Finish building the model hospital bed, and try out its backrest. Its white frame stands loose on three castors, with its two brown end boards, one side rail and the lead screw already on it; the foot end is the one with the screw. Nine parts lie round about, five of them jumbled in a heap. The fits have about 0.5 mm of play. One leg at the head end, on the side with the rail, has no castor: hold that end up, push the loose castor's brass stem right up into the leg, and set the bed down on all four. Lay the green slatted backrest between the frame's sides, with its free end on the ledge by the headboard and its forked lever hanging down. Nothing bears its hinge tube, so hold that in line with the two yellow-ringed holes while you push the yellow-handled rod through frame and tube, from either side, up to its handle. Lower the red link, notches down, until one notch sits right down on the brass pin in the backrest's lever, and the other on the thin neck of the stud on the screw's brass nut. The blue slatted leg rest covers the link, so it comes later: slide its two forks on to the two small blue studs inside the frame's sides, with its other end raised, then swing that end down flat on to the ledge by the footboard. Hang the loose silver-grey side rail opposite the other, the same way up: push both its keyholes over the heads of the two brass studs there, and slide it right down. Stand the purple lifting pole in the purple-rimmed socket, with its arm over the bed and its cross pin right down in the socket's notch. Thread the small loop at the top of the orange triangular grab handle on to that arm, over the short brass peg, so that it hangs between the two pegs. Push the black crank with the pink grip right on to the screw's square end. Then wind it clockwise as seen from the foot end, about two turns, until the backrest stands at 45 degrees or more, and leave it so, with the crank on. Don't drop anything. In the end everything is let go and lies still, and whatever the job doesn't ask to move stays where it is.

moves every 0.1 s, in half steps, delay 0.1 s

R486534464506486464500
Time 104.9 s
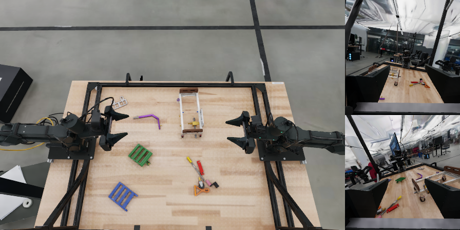C563 R555706335400502510510528596080 L455693337598484508506483402080

R471568429515470428500
R467580410523460414500
R468582415526458415500
R469580413528456418500
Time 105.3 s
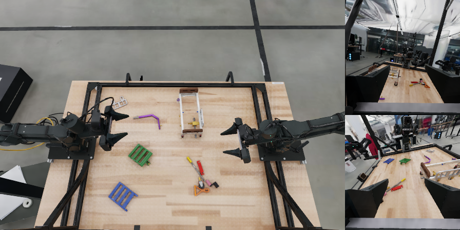C563 R550717321411544493499514599080 L455693337598484508506483402080

R470580415530452417500
R473576416532450421500
R472572419533448422500
R482544450520468455500
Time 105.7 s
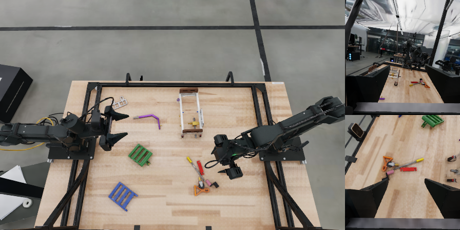C563 R544733304455588485470501595080 L455693337598484508506483402080

R494514485506490487500
hold
hold
hold
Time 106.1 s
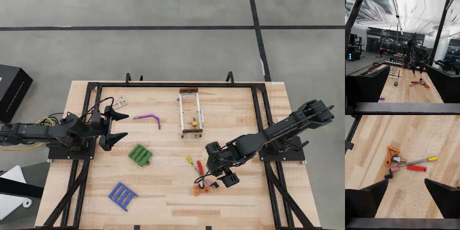C563 R543737300469594486461500592080 L455693337598484508506483402080

R493502492489534490495
R486504485479566480495
R483506480474582476491
R483506480476582475493
R483506480478582476490
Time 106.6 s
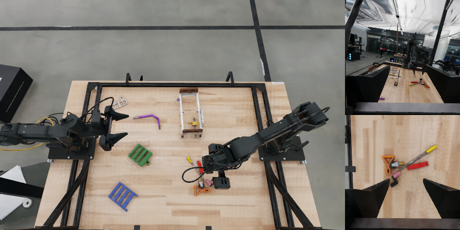C563 R540738298475596487504514599072 L455693337598484508506483402080

R483506480481582476494
R483506480483584475491
R483506480484584477494
R483506480486584476491
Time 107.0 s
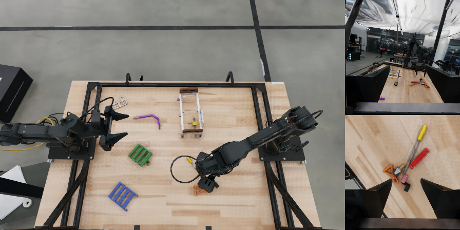C563 R537740294483598488560520578061 L455693337598484508506483402080

R483506480488584477494
R483506480490586476494
R483506480491586477500
R483504482493586476500
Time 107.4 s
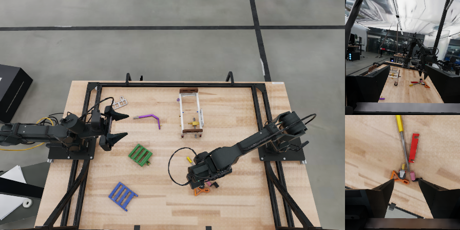C563 R534741290492599488595511529052 L455693337598484508506483402080

R483504482496586477500
R490504487496552486500
R497502495498516497500
hold
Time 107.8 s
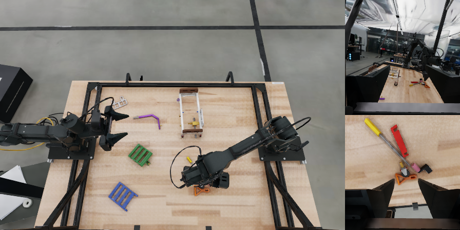C563 R532742287498599488599500484052 L455693337598484508506483402080

hold
hold
hold
R499514498500500500491
R498528497500500500491
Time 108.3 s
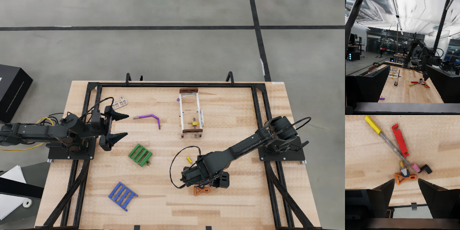C563 R532742287498599488599500485050 L455693337598484508506483402080

R499534494500500500486
R499534494500500500491
R500528496500500500493
R498524497
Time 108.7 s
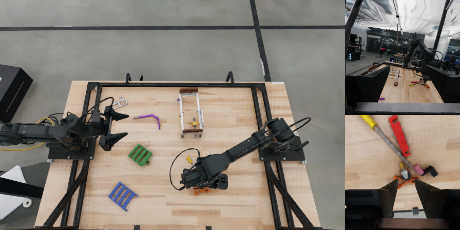C563 R532748286498599488599500485035 L455693337598484508506483402080

R499520498
R499518498
R499518498
R501518497
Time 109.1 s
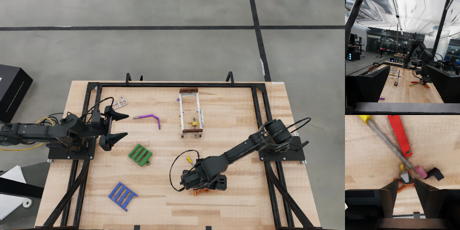C563 R531752285498599488599500485033 L455693337598484508506483402080

R500512500
R501506502
R503504501501500497468
R503504501501498497468
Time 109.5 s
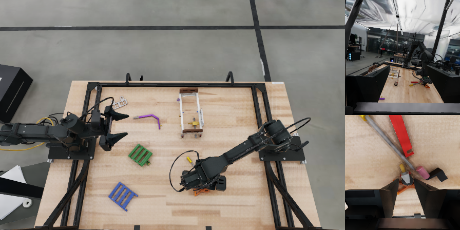C563 R531753285497599488599501485029 L455693337598484508506483402080

R503504501500498500476
R501504502500500500476
R503502501502500499476
hold
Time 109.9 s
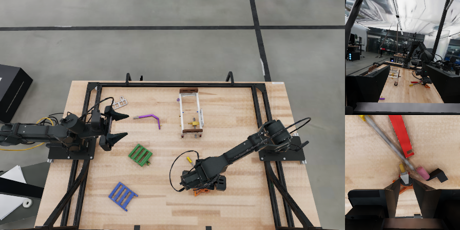C563 R531753285497599488599501485025 L455693337598484508506483402080

hold
hold
hold
R499484503
R499466503
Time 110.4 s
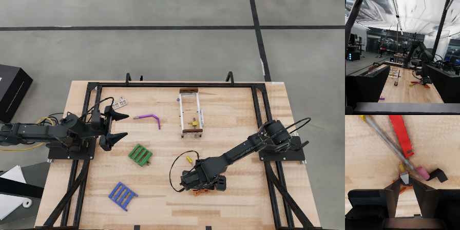C563 R531753285497599488599501485025 L455693337598484508506483402080

R477454516
R453450530
R431474548500500504490
R422496556
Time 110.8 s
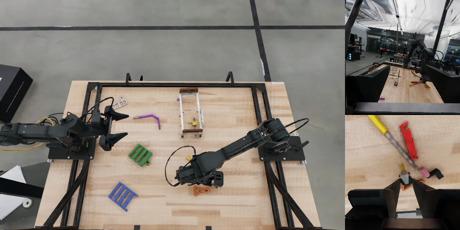C563 R526746290498599488599500485025 L455693337598484508506483402080

R431518548500498504490
R445530537
R472526519
R485514506
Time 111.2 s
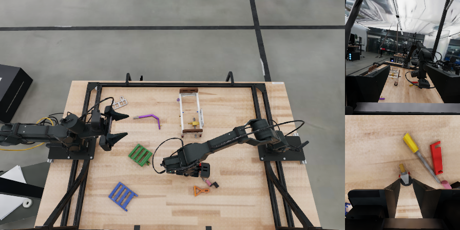C563 R514751299497599489599501486025 L455693337598484508506483402080

R495508499
R496508498
R497504499
hold
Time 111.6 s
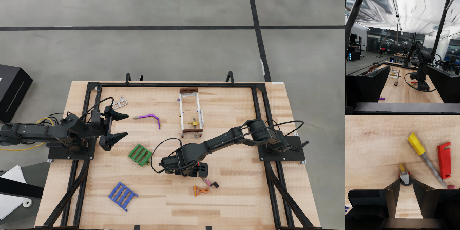C563 R513753299497599489599502486025 L455693337598484508506483402080

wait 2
R498498501501500502514 L530514531508498514493
R498500501501500502512 L560528565516496527493
R500500500500500500510 L573532580518496534487
L576536580517496536491
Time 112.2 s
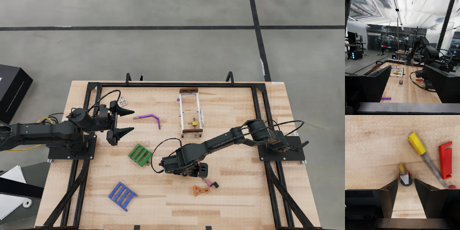C563 R513754299496599489599502486036 L462696345599495509509490401073

R500486500 L576538580514496536487
R501474502 L573534580513498534492
R501466502 L573534580509500534488
R499468503 L573534580506502534492
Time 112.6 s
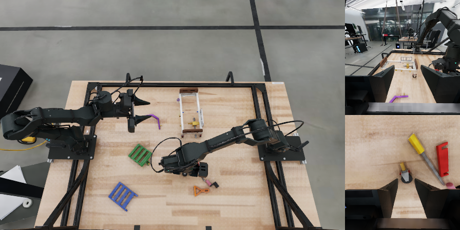C563 R513751299496599489599502486036 L477704361597520512512502401058

R499470510492490498506 L574534581505502532487
R498470520485478495506 L574534581503502533491
R495472538466460497513 L573534580500502531487
R491472552452446501510 L573532580499504529492
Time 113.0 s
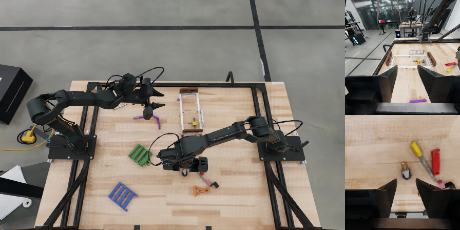C563 R512744302500598481600500496043 L492712377590541511509507401043

R496486537467464499506 L574532581496504528494
R496494512489486502500 L573530580495504526500
R500500496 L573530580491504524500
R499500498 L573530580488504523500
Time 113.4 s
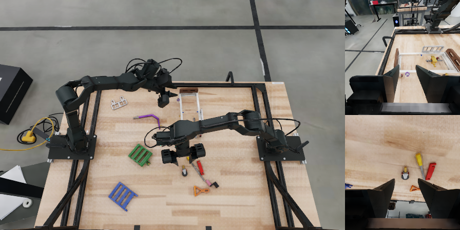C563 R512742308506593464599500516051 L507719393581558507506504400036

L545516548492502514500
L514506515
hold
hold
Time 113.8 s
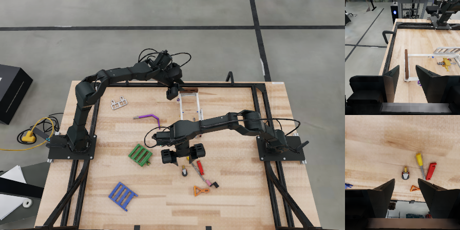C563 R511742308506593464599500516051 L514722401576565503504500400036

hold
R503518482490500499492 L519510500
R506534464482500497492 L536518502501500497500
R506540459479500496489 L537522504501500497494
R505536465485500498493 L528522504500500500494
R504528479490500499500 L516518504
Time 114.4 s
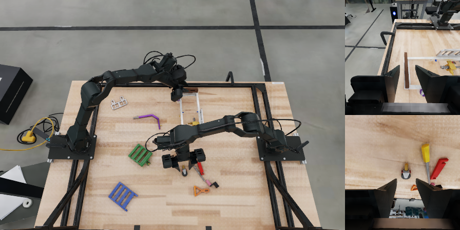C563 R512748301507588454599500516040 L520726401577564503503501400033

R503524489 L510516501
R500522493 L507516500
R501522495 L505516501
R501512497 L503510501
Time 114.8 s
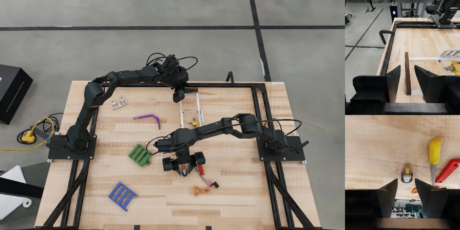C563 R513753299507587451599501516037 L522729401576565503503501400031

R500504500 L501504502
R500500500500500500464 L500502500500500500469
R500500500500500500464 L500500500500500500469
R500500500500500500476 L500502500500500500481
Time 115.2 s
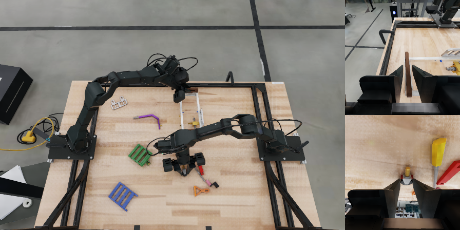C563 R513754299508587451599501516026 L523730401576564503503501400014

R500500500500500500476 L500502500500500500493
R500500500500500500476 L498502501500500500493
L498502501500500500493
hold
hold
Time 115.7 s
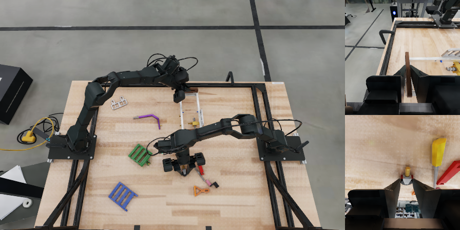C563 R513754299507587451599501516025 L523730401577564503503501400008

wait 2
R500482504
R501462506
R524438516499496510490
R545424524497492518490
R561418531496490525490
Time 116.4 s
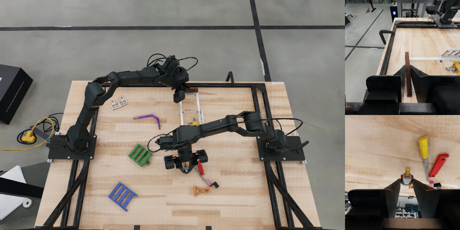C563 R516745301505587451598504518025 L523730401577564503503501400008

R566418537496488528490
R568422548497486534490 L501498497503500501493
R566424556500482539490 L501490495
R564430564504482542490 L500486493506500499493
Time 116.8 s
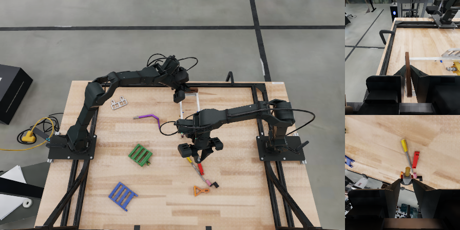C563 R529728309491585449593525526025 L522730401577564504504501400008

R563434570506480545490 L500484493507500500493
R562442577511478549490 L501484490507500500493
R560446581516478554490 L504482491509500499493
R553458592522478557490 L502482492509502499493
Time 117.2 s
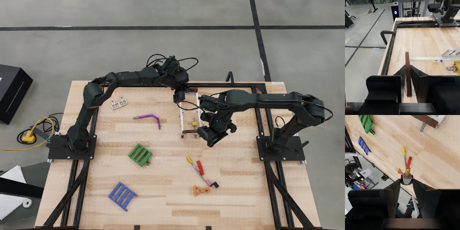C563 R541715324471582450576552540025 L522728400576565507505505400008

R549468599528476558490 L502482492508502498493
R540486606537476557490 L504484491508502498493
R533498611543478556490 L502486492507500500492
R522516611550478552490 L503482489507500500492
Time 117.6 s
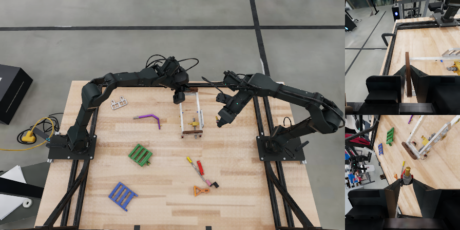C563 R550710345447574459543565562025 L522726399576564510505510401008

R513528611552480548490 L503482489507502500492
R500542609553482543490 L503488493
R494552604553484538490 L502492496
R487562599553486531490 L503494498
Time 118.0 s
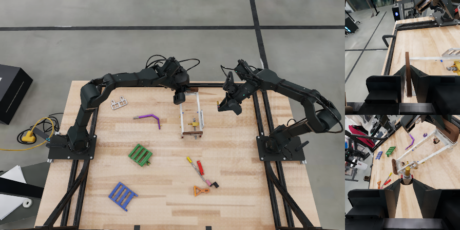C563 R552716366428565475513548587025 L522724398576564512504513401008

R482566595553488527490 L502496496
R476572589550490521490 L502494496
R474574585549490520490 L502496499
R469580577544492516490 L502496499
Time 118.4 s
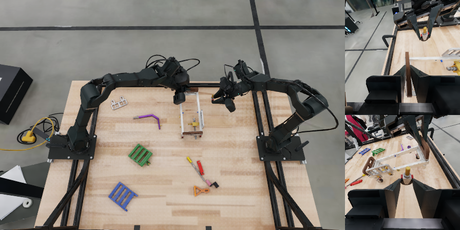C563 R548730385418557491500516599026 L522724398576564512504513401008

R464586568539494511490 L502496499
R461578556530496508490
R461568549525498506490
R465540528515498505490
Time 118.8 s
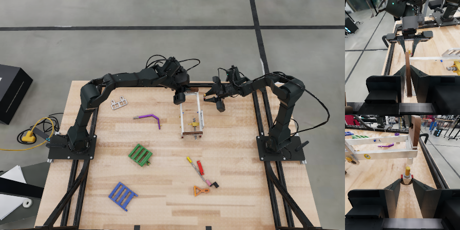C563 R540746398414551501495491599026 L522724398576564512504514401008

R471520510507500503490
R484506500
R493502500
hold
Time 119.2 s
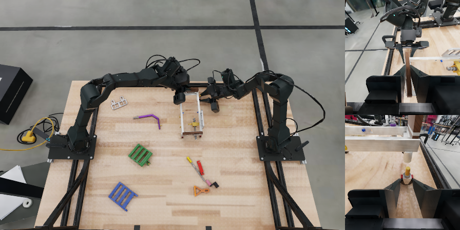C563 R536750400413550503495486599026 L522724398576564512504514401008

hold
R497500502
R491500501
R488500500
R488500500
R488502500
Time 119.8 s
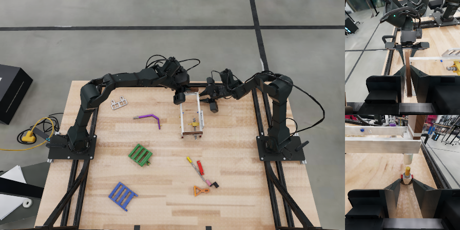C563 R534750400413550503495486599026 L522724398576564512504514401008

R488502500
R488502500
R490502499
R493500500
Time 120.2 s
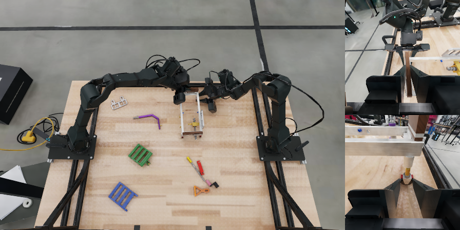C563 R532751400413550503495486599026 L522724398576564512504514401008

hold
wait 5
R500496500
R500494500
R500492500
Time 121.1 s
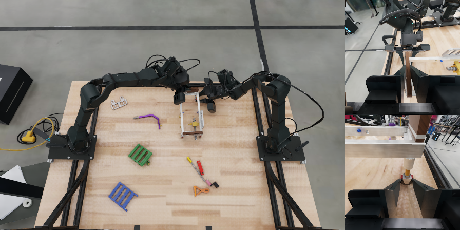C563 R531750399413550503495486599026 L522724398576564512504514401008

R500492500
R499490498
R501484497
R501482497
